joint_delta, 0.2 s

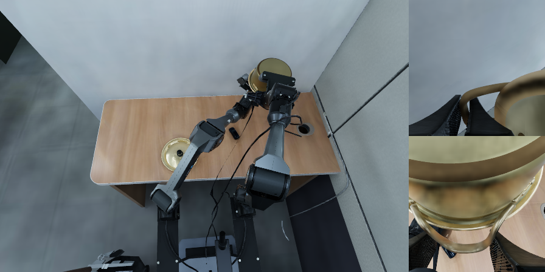R joints -21 77 -72 6 60 -1, 324 -239 247, 52 -7 -85, -28 -95 -9, 57. L joints -43 148 -111 0 -61 -68, 512 -291 244, 66 -57 50, -60 1 80, 11. Camera -171 11 931, 47 -1 -88, -4 -100 -1

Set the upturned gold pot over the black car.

R498501499501500498459 L500500501500499500512
